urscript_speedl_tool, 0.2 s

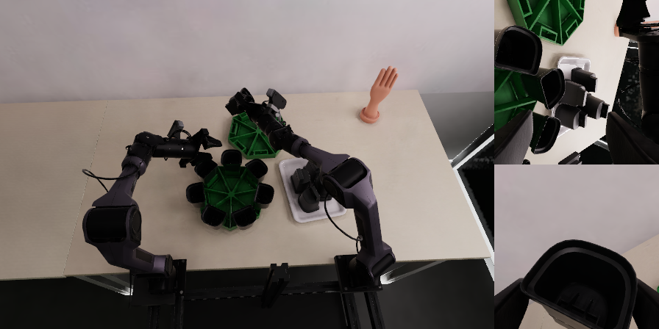R -8 777 705, -51 19 84, 57 81 15, 80. L -114 787 514, 75 57 32, 54 -82 21, 62. Camera 1010, -1 86 50, 100 1 0

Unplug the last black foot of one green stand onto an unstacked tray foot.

speedl(in_tool([-0.060, 0.001, -0.094, 0.17, 0.12, 0.66]), a=5) # right
rq_move(101) # right
speedl(in_tool([-0.046, 0.036, -0.071, -0.23, 0.21, -0.56]), a=5) # left
rq_move(97) # left
